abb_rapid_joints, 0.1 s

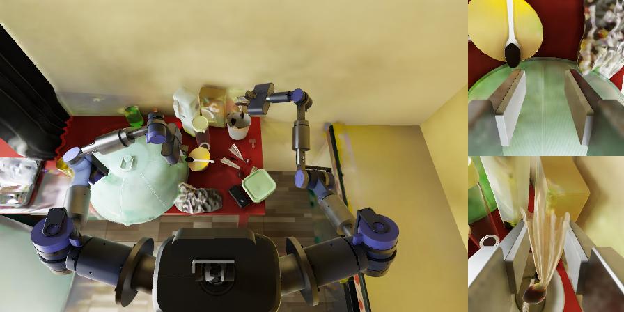R joints 151 -88 -67 -48 37 82 -74, 744 -68 286, 33 78 -53, 94 -31 13, 24. L joints 22 61 -27 -98 -75 97 15, 470 199 213, -2 -14 -99, -100 4 1, 30. Camera -92 -32 1332, 46 -1 -89, 0 -100 1
T_ROB_R: MoveAbsJ [150.6,-87.8,-67.5,-47.9,36.5,82.3,-74.4], vmax, fine, tool0;
T_ROB_R: g_MoveTo 24.2;
T_ROB_L: MoveAbsJ [22.0,61.1,-26.7,-97.8,-75.3,97.5,14.7], vmax, fine, tool0;
T_ROB_L: g_MoveTo 30.4;

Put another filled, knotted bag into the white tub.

T_ROB_R: MoveAbsJ [150.4,-88.0,-67.6,-47.8,36.5,82.3,-74.5], vmax, fine, tool0;
T_ROB_R: g_MoveTo 0.0;
